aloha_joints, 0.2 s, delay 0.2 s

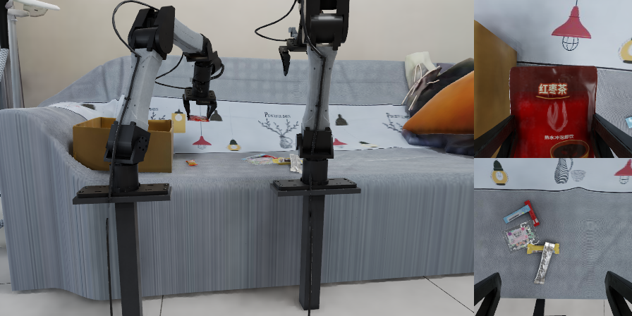R joints -12 77 99 -85 -5 -12, 272 -275 306, 46 -1 -89, 1 -100 2, 98. L joints -30 113 103 -60 -17 -32, 423 47 155, 43 9 -90, 11 -99 -5, 66. Camera -790 80 226, 97 -14 -18, -14 -99 0
[-0.518, 1.979, 1.804, -1.041, -0.300, -0.561, 0.68, -0.217, 1.336, 1.719, -1.475, -0.088, -0.217, 1.00]

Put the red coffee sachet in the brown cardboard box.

[-0.397, 1.852, 1.744, -1.070, -0.292, -0.537, 0.62, -0.217, 1.336, 1.719, -1.475, -0.088, -0.217, 1.00]
